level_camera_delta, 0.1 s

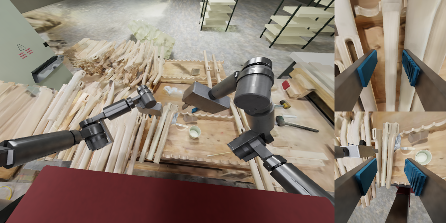R 102 404 304, -29 90 33, 91 36 -18, 43. L -97 636 409, 5 99 16, 98 -1 -22, 40. Base. Head 6 54. Camera 736, 0 81 58, 100 0 0

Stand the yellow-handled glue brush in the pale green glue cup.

R500500500500500500502 L482470504502497497500 E500499
